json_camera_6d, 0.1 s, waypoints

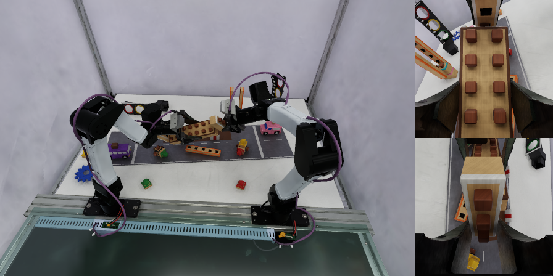R 63 -49 964, -87 20 46, -5 -95 32, 31. L -36 -33 1008, 100 -3 4, 4 95 -31, 63. Camera 819, -1 -73 -69
{"right": {"position": [0.063, -0.049, 0.964], "rotation": [-0.496, -0.256, -0.830, -0.046, -0.947, 0.319], "gripper": 0.031}, "left": {"position": [-0.036, -0.033, 1.008], "rotation": [0.025, -0.308, -0.951, 0.037, 0.951, -0.307], "gripper": 0.063}}

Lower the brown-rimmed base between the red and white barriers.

{"right": {"position": [0.060, -0.054, 0.958], "rotation": [-0.486, -0.245, -0.839, -0.053, -0.950, 0.309], "gripper": 0.000}, "left": {"position": [-0.036, -0.036, 1.005], "rotation": [0.014, -0.289, -0.957, 0.034, 0.957, -0.288], "gripper": 0.022}}
